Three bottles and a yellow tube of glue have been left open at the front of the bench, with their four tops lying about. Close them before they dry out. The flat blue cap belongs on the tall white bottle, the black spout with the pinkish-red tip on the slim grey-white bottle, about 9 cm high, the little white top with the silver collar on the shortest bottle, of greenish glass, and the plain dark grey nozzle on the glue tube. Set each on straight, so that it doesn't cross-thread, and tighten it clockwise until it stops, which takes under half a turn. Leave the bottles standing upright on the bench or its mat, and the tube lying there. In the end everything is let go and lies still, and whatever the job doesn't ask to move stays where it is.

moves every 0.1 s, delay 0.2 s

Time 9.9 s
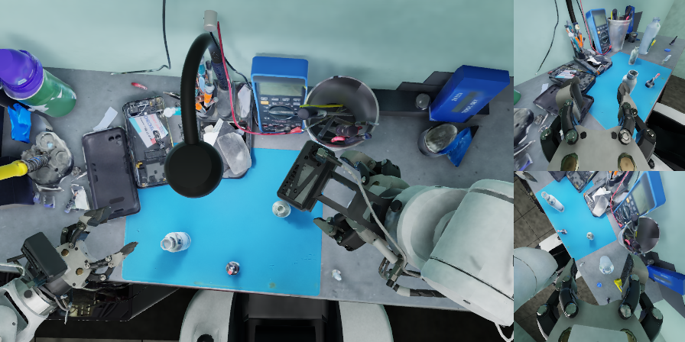C583 R515660259456587524548500588083e611634223 L435698248576510564565500424063e397649142

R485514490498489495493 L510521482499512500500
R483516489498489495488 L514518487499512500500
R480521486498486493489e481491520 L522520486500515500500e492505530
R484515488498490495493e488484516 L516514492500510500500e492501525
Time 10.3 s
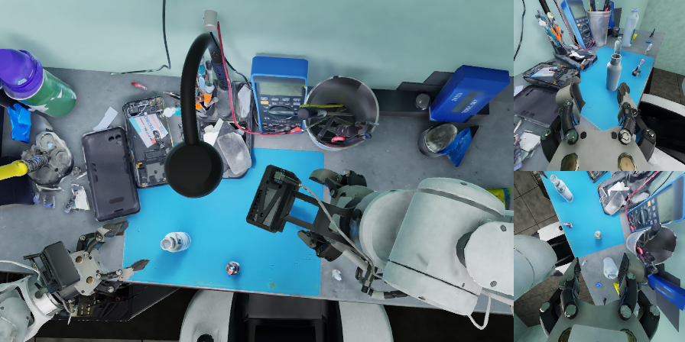C583 R509666254459590515533500594069e607631229 L440706241586509550550500413063e390647151

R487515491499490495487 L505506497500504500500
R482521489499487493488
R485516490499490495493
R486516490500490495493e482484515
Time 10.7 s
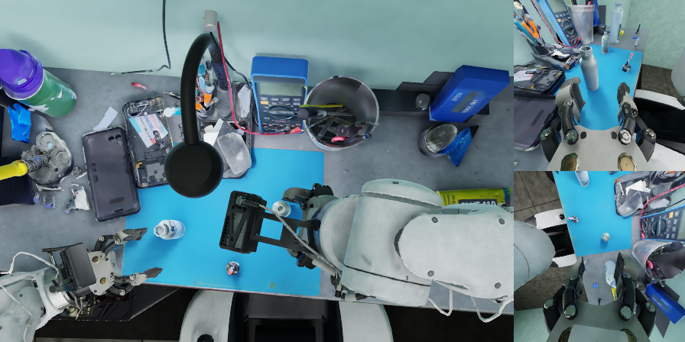C583 R502673249465594506517500599053e600628235 L445710238591509540540500408063e388648158

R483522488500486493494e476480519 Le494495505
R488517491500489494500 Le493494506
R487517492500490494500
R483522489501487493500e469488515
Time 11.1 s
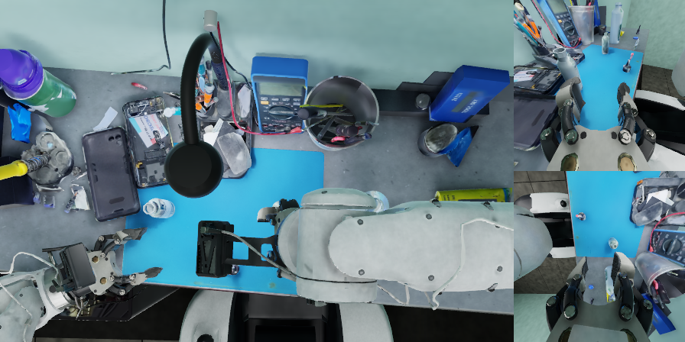C583 R496681244472596500500500600044e591624241 L445710238591508540540500408063e387648159

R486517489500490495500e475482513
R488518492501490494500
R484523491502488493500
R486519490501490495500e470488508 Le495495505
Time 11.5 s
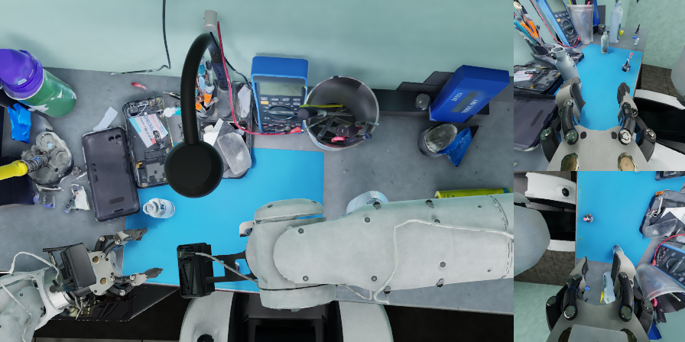C583 R490688240480598497485500599044e580621245 L445710238592509539539500408063e386647159

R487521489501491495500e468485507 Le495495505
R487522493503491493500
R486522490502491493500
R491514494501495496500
